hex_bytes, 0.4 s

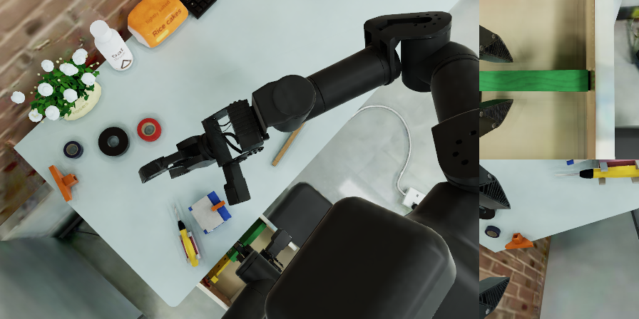R -185 800 97, -77 56 -29, -52 -83 -21, 85. L -2 1244 -73, -29 92 27, 67 40 -62, 50. Camera 998, 0 99 17, 100 0 0

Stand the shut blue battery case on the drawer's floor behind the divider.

7F277B79382F81387193A8057FD7678027FC802888
